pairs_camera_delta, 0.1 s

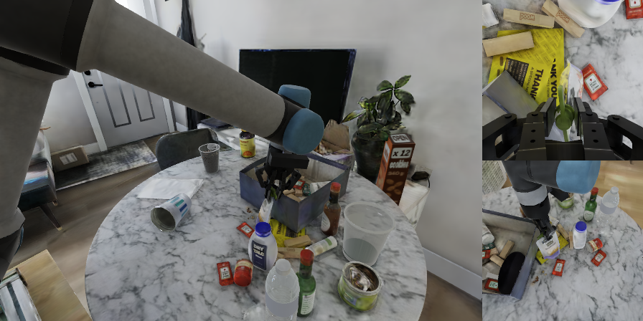R 93 97 684, -12 88 45, -99 -8 -10, 20. Camera 551, -5 -89 -46

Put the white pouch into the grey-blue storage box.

position x=+1 y=-1 z=-1 rotation rx=+0.1 ry=+0.1 rz=-0.1 grip=-20
